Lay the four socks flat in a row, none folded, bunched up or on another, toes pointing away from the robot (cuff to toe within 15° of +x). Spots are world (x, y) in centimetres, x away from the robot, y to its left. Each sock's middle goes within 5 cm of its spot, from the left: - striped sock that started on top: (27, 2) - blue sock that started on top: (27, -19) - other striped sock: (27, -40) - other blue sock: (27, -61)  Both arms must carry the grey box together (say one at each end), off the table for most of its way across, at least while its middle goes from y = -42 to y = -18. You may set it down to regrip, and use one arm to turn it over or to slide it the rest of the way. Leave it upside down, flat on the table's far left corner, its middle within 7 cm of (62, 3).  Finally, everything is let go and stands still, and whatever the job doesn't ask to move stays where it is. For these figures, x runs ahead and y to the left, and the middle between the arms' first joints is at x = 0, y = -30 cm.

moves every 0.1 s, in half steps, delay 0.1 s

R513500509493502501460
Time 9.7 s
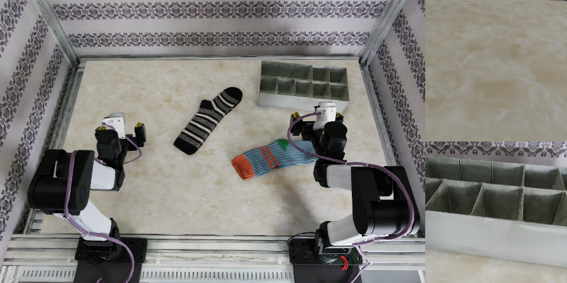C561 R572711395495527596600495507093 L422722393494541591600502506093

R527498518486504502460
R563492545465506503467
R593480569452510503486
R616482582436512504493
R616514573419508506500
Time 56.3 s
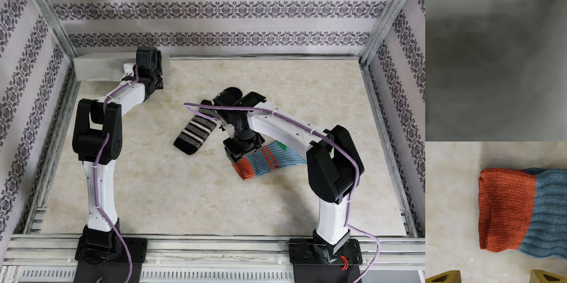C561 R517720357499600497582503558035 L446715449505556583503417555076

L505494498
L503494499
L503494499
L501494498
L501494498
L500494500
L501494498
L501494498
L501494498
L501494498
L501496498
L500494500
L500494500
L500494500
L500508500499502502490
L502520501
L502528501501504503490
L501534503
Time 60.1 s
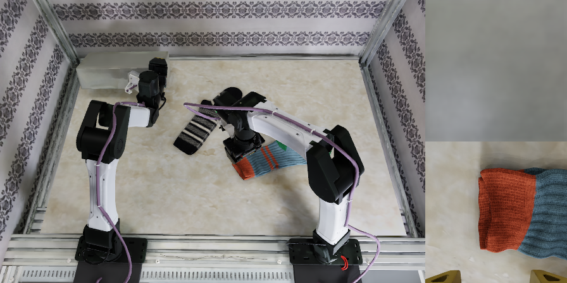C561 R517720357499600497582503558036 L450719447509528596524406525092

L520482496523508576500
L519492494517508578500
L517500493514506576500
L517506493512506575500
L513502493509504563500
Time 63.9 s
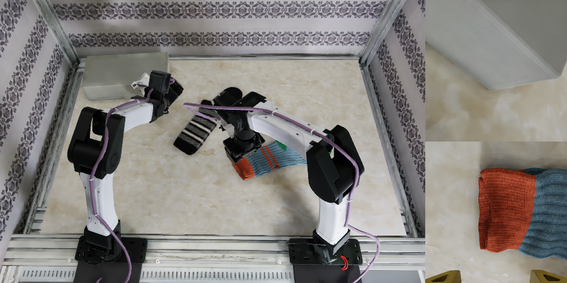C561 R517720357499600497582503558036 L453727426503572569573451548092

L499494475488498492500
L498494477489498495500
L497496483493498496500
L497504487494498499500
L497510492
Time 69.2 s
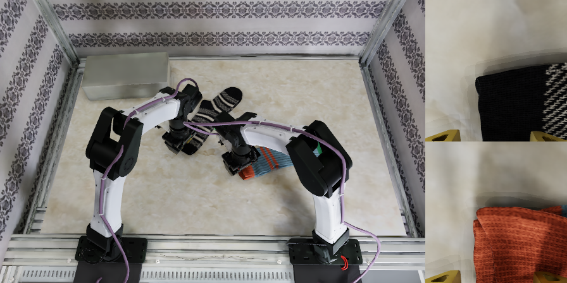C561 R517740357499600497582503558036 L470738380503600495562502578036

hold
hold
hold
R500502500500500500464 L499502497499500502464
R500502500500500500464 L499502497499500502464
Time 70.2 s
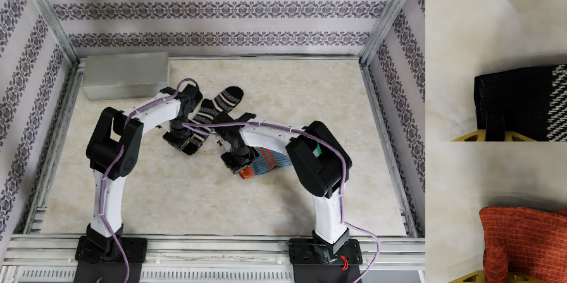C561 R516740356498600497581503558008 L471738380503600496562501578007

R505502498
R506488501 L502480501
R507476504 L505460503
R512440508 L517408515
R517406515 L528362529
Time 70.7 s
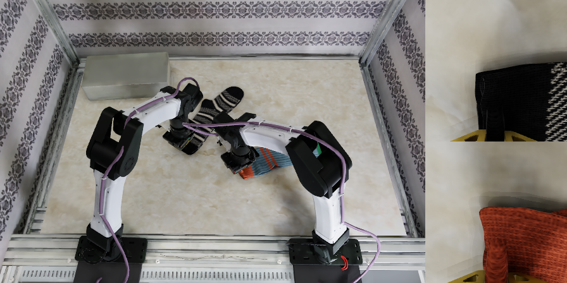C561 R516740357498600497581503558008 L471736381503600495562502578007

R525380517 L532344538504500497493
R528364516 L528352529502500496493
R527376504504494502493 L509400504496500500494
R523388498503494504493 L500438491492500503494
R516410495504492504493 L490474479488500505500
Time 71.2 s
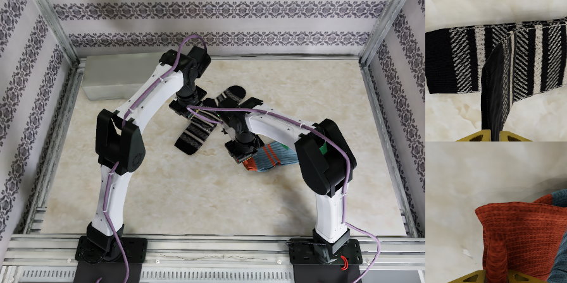C561 R519730360499600495583503555008 L480709393509599506562490578002

R500500500500500500493 L500500500500500500500
R500500500 L500500500500500500500
hold
R499484502 L502492505
R496476504 L502490505
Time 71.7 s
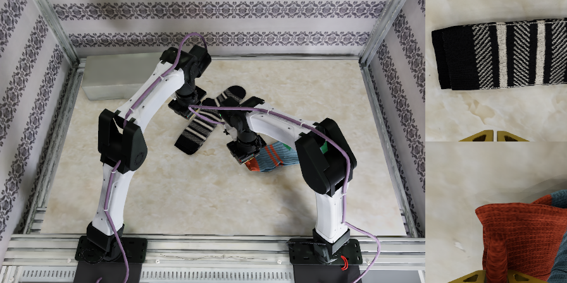C561 R521731360501600493583503556008 L479709392507600502563494578000

R496476503 L502490505
R496476503 L504490506
R496476503 L504490506
R496476503 L498510499503500499536
R496476503 L495528493500500500536
R496476503 L485564481497498501523
R496476503 L481578475498498499500
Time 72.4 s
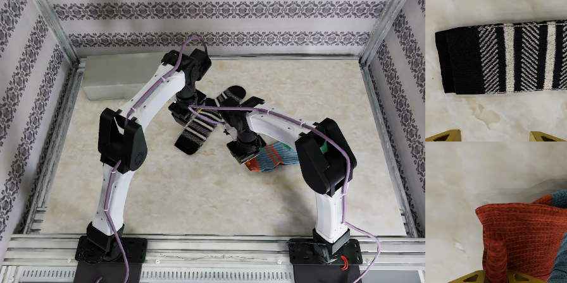C561 R521731360501600493583503556008 L478714390504600498563499578035

R496478503 L483578480504498497500
R496484503 L488568492510498494500
R497490501 L498552508516498490500
R500494500 L505544518519498489500
L507522526519498489500
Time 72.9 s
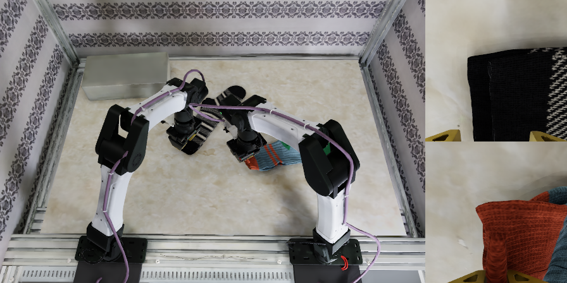C561 R520728361499600495583504555008 L473736381499599489562509578035

L509508527517498488500
L507496521513498491500
L506492519513498493500
L505490516513498493500
L505490518513498493500
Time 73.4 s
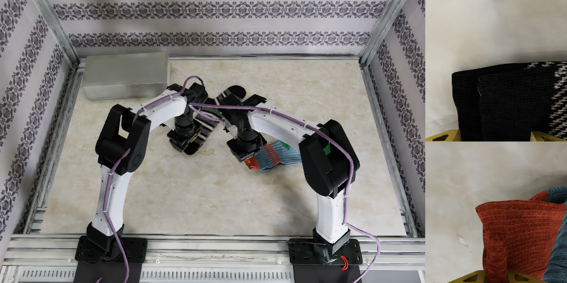C561 R520728360499600494583504555008 L473740382501600491562506578035

L505488518511498492500
L503488517510498494500
L505488516510498494500
L506488514510498494500
L505490512507498495500
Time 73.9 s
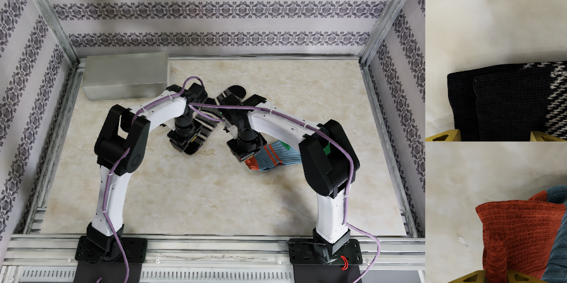C561 R520728360499600494583504555008 L474740383503600495562503578035

L501490503
L494492495
L493494492
L492496489
L492498489496500504500
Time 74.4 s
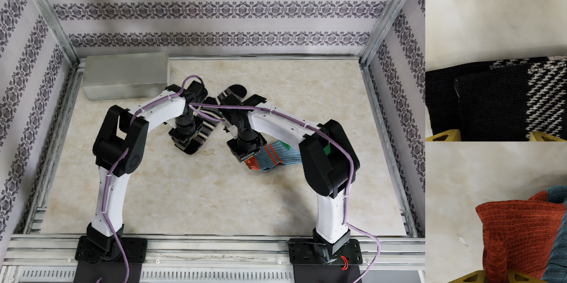C561 R520728360499600494583504555008 L475739385506600499562497578035

L492500489496500504500
L492500489496500504500
L494500490
L495500493
L496500496
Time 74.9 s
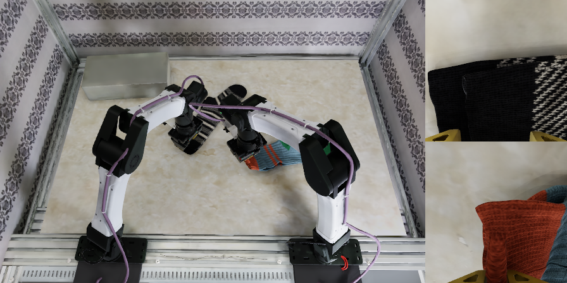C561 R520728360499600494583504555008 L475739384505600498562499579035

hold
hold
hold
hold
hold
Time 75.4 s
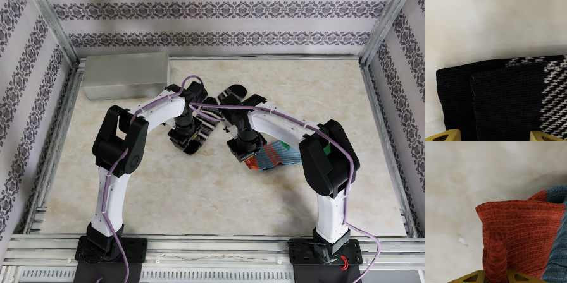C561 R520728360499600494583504555008 L474739384504600497562500579035

hold
L501502503
L502506501
L501506503
L502506501
L502506501
L501506503
L502506501
L501506503
L501506503
L501506503
L501506503
L501506503
L502506501
L502506501
L501506503
L502504501
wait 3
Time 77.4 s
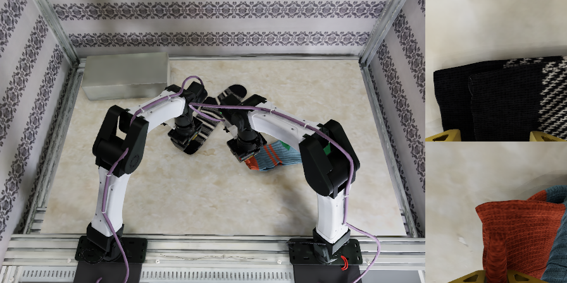C561 R520728360499600494583504555008 L475739384505600497562499579035

L500502500498500499464
L500502500498500499464
L500502500498500499486
L498502499498500499492
L500502500500500500492
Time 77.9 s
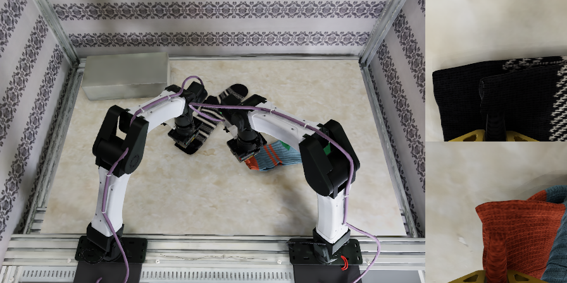C561 R520728360499600494583504555008 L475739384505600497562499579009

L498502499500500500492
hold
hold
R498488499 L502488501
R498476499502498501493 L503476504497500501492
R500452500505496503493 L508438511
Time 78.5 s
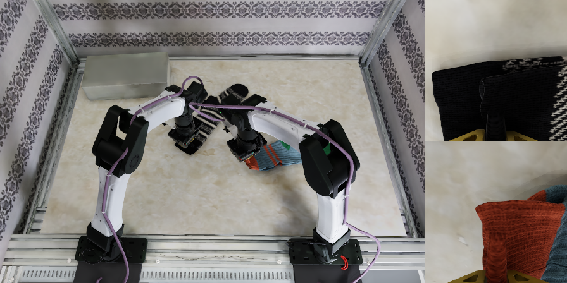C561 R520727360499600494583504555008 L475739384505600497562499579009

R501434498507494504493 L513402518495500502492
R501438498505494503493 L521378526497500501492
R502452496504494502493 L520374523494500504492
R505480494 L513396509495500502492
R506496492497496496493 L509416500498500499492
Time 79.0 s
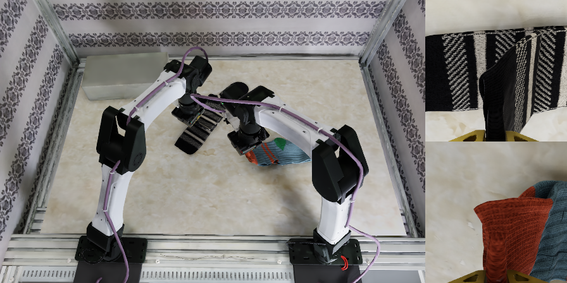C561 R520716361496600500583504556008 L481718395510599506562490578009

R504502496 L499448484496500498492
R504502497 L502464487497500496492
L502476487
L502478492
L501480494
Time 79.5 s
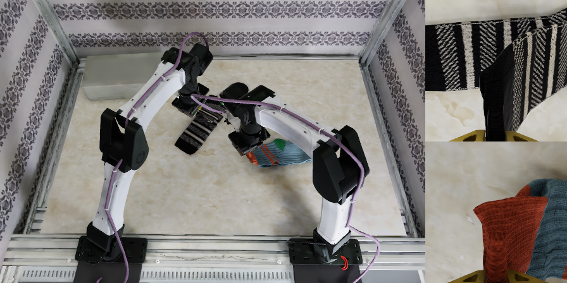C561 R520716361496600499582504557008 L482710395511599507562488578009

L501480494
L501480494
L501480494
L500484496
L500490496
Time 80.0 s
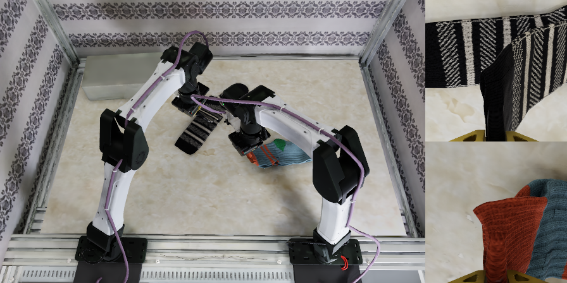C561 R520716360497600498582504557008 L482708395512599507562487578009

L500496496
hold
hold
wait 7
R499502497500492500492 L491498491499498502492
R502502492498486499493 L483498480496494504492
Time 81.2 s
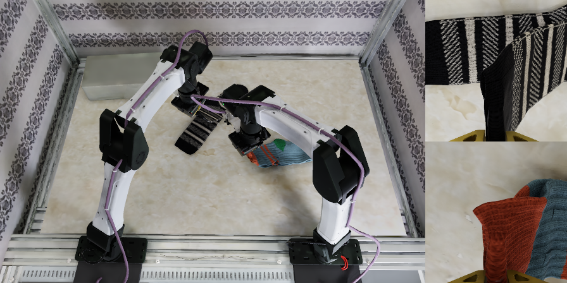C561 R521716360497600498582503558008 L482708395512599506561488578009

R506502483496470498492 L457498452488486510492
R512502472497456496492 L432496426479480514492
R518502464497444496492 L408492403482474513492
R525502454498438499492 L394490394487468509492
R531500451498434499492 L387492390493464505492
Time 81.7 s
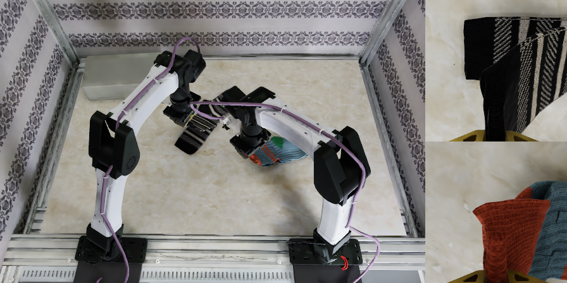C561 R523716357499600497569503572008 L473708382506600496554500584009

R534500450500432500492 L396494404504464502492
R539502452502430501492 L403504412507464499492
R544504452501430503492 L407514413509466500492
R554504455503430504492 L409534419506466501492
R562506457503432504492 L410550420506468501492
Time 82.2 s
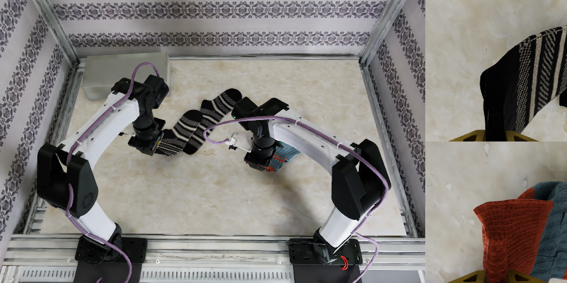C561 R533716347502600495535504594008 L451707357506600494534503594009

R576516455503432504492 L415570424506470501492
R588526454503432504492 L420582427506472501492
R596546450503434504492 L426590434506474501492
R603560446502438505493 L427596439508476502492
R602572448504444506492 L432594444508480502492
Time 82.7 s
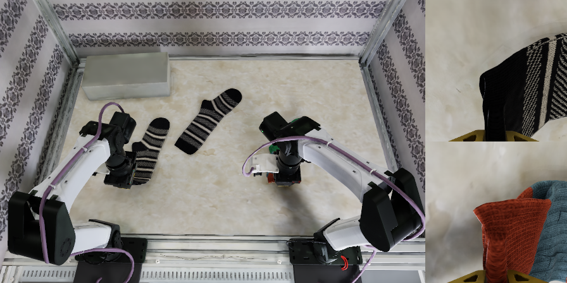C561 R552719336503600494498506600008 L434721337507600495513504599009

R600578451504448504492 L435590447508484502492
R592578459506452505492 L444572461508492502492
R585576464504456504492 L452562467507496504492
R572564476506462505492 L467544481507502504492
R561554481505466503492 L475532488505506503492
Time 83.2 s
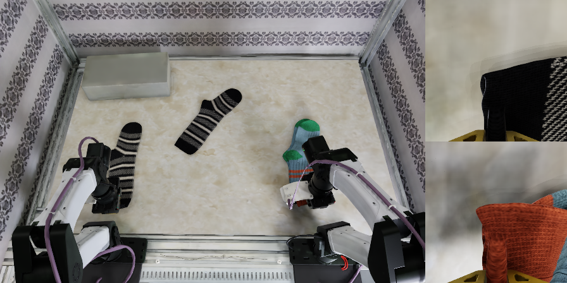C561 R574732325503600494476506597008 L423735325508600497497503600009

R540540491507472504493 L484520496504508504492
R526530493505476503492 L489516499503508504492
R513522497505484503492 L492514498503508504514
R504518497504488502492 L492512498501506503512
R500516496503494504492 L492512498500506504509
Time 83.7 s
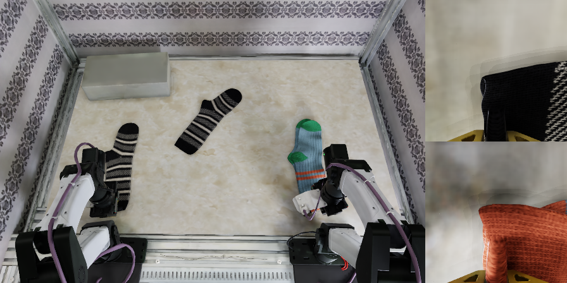C561 R582737324503600496464504593008 L421737324508600499497501600015

R498516495 L493512496500506504500
R499516493 L495510497
R496516494 L495506497
R496512494501500503514 L494486499
R495506497501500503512 L496468500
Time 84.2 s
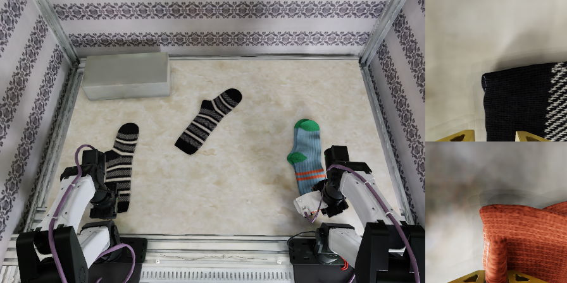C561 R583738324503600497462504592009 L421738324507600500500500600020

R496488498501500503510 L502442505499510502516
R496472500 L507420508497520501516
R496438500499500502516 L522422518496546500508
R495408497496500503516 L536436518493568501500
R496400494495502502509 L548456524490596502500
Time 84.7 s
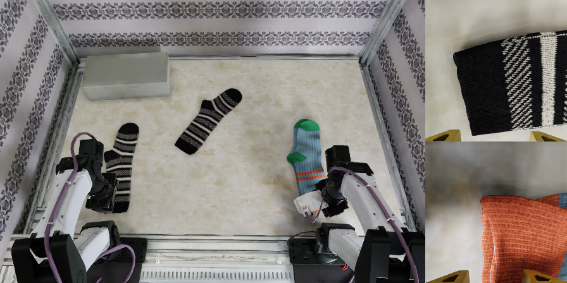C561 R583735325503600501462501592031 L422728329506600504513495599035

R495410479489500504500 L555468534489614504500
R494440468485500504500 L558474545491628504500
R494456468485500504500 L560472554495634502500
R495472473487502503500 L558472562499638502500
R496478480490502502500 L560472568500640500500
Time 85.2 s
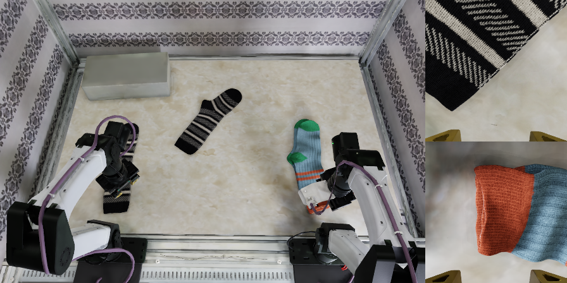C561 R583722326503600501461500592035 L432724339504600494577500564035

R495482487492502503500 L563478567500644500500
R496484489495502502500 L565478568503644499500
R496484491 L565480570503646499500
R497486492 L567482571503646499500
R496488494 L567486571501646498500
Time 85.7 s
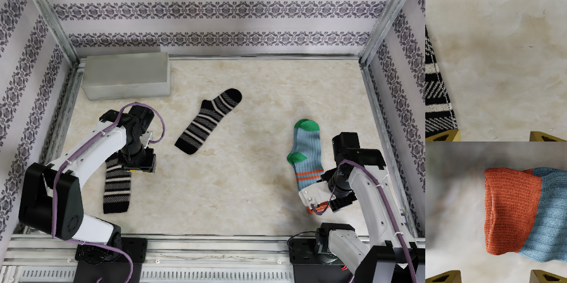C561 R583721324503600499461502592035 L444721353499600492598500481035

R496494494 L568488570501648498500
R497498496 L567490567501648498500
L569490563500650500500
L566492560497646501500
L565494554496644503500
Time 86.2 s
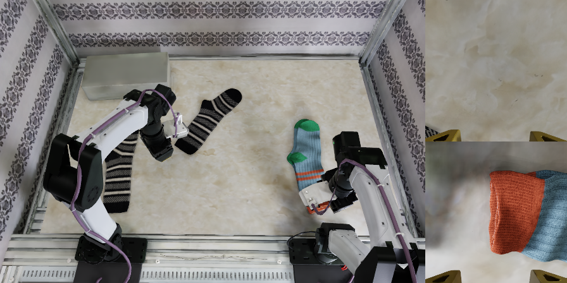C561 R582719323502600497461503592035 L458719369495600498547500412035

L556498544494634504500
L552500535493624505500
L546500525491608504500
L540500518491596504500
L533502510489580504500
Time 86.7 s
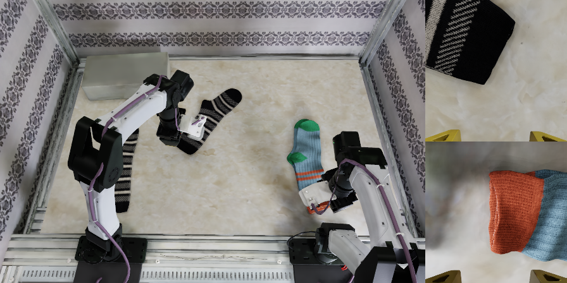C561 R582719323502600497462503593035 L469719381494600505473503404035

L528504503489568504500
L522504495489550504500
L518504491489536504500
L513504487489522504500
L512504486489514504500
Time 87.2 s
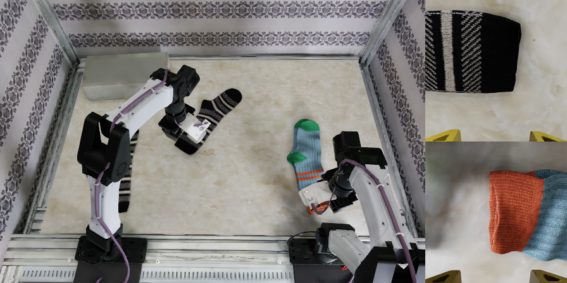C561 R582719323502600497462503593035 L473719384495600507443503418035

L511506483489508504500
L511506483489506504500
L511506483490504502500
L510506485490502502500
L507506486490502502500
